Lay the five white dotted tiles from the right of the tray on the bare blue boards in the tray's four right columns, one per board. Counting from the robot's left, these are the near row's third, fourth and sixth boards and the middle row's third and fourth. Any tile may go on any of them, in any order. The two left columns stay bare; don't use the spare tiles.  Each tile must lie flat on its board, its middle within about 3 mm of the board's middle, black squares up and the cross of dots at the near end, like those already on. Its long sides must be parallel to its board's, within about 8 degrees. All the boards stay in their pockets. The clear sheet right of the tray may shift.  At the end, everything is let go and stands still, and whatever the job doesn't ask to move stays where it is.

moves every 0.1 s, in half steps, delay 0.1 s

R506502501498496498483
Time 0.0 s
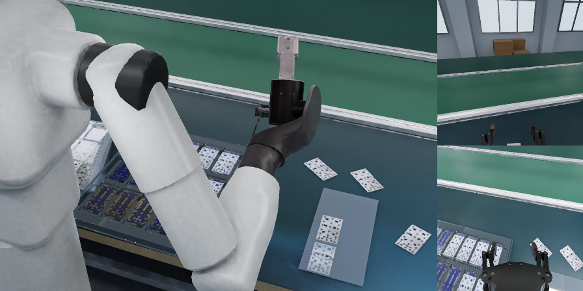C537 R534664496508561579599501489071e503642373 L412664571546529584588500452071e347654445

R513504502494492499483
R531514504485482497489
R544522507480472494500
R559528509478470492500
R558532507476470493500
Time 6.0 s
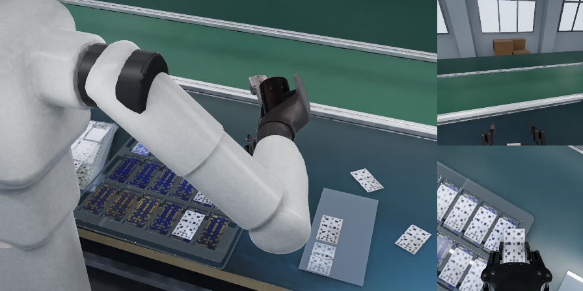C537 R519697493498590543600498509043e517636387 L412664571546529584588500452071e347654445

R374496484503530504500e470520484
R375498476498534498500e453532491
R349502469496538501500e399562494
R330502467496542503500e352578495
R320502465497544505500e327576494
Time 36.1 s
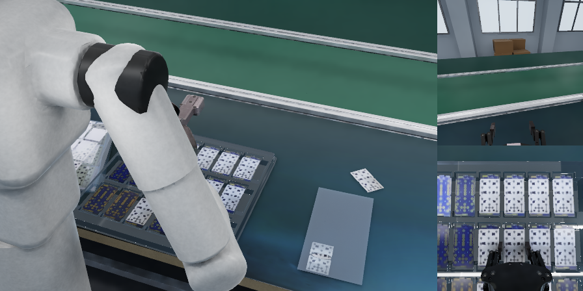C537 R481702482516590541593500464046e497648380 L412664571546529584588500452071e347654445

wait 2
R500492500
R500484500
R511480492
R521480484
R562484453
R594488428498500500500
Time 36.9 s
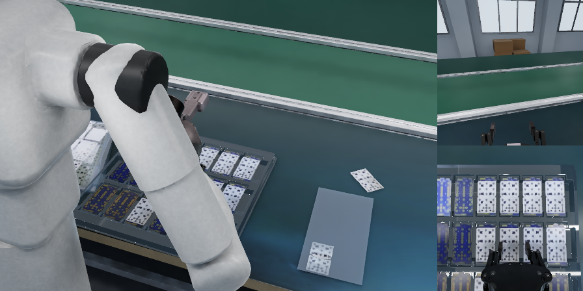C537 R486697478514590542593502464046e501643375 L412664571546529584588500452071e347654445

R617494411495500497500
R618498409493500497500
R620500407494500499500
R622502406
R621506402493500497500
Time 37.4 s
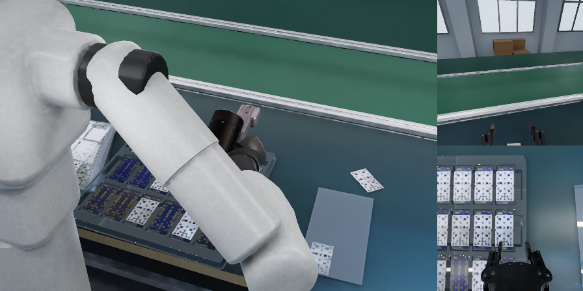C537 R515695459513590541594502465046e516620356 L412664571546529584588500452071e347654445

R620512398489500498500
R620514398491500498500
R622516398492502500500e477452456
R608520407494504499500
R598522419494504499500
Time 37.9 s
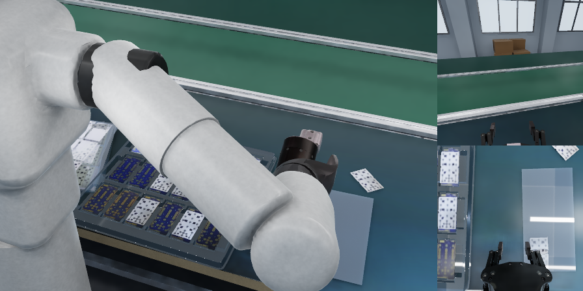C537 R544697437513592537594501466046e517601345 L412664571546529584588500452071e347654445

R561524447
R536526468
R512516487
R504508491
Re493508497
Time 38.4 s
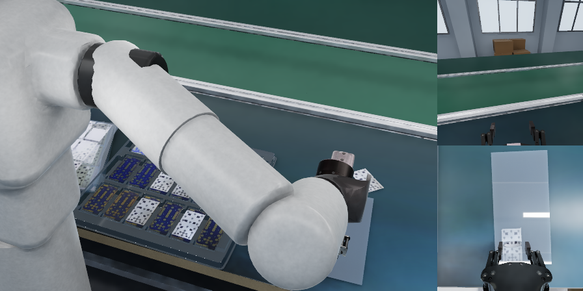C537 R552702430513593535594500465046e517598344 L412664571546529584588500452071e347654445

hold
hold
hold
hold
R498506498500498500505
R494510499500496500505
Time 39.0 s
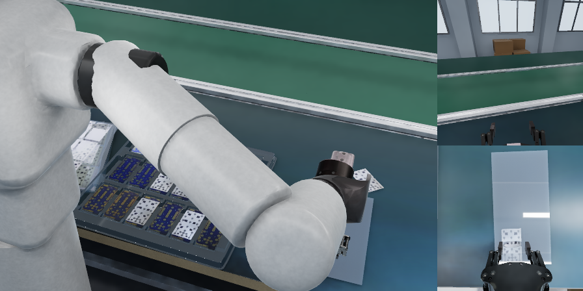C537 R552702430513593536594500466047e517599344 L412664571546529584588500452071e347654445

R494512499500494500500
R496510501500492500500
R498510500
R500512500
R500510502
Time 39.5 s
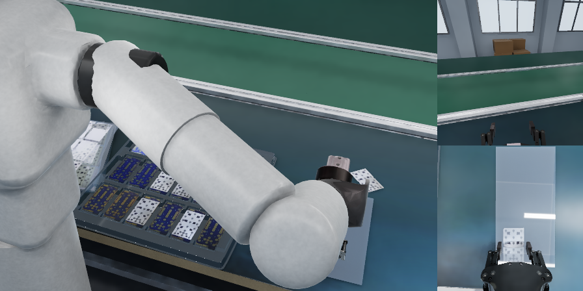C537 R551705429511593536595500469050e518599345 L412664571546529584588500452071e347654445

R503506504
hold
hold
hold
hold
R500500502500500500488
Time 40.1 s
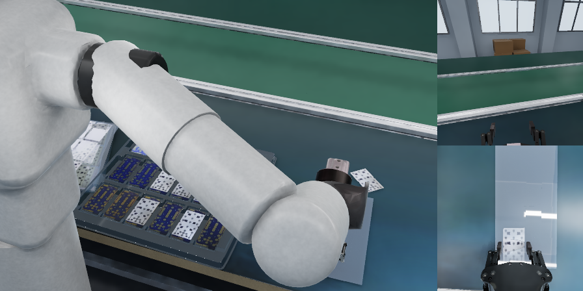C537 R551706429511593536595500469050e518599346 L412664571546529584588500452071e347654445

R500500502500500500488
R500500502500500500491
hold
hold
hold
